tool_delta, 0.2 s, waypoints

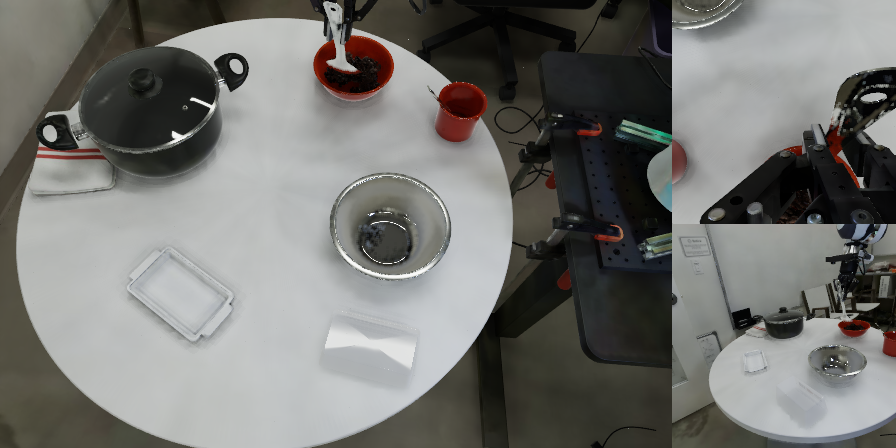R 7 591 659, -10 94 -32, -95 0 30, 20. Camera 814, 1 89 46, 100 -1 0

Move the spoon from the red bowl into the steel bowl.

R516504472501502501480
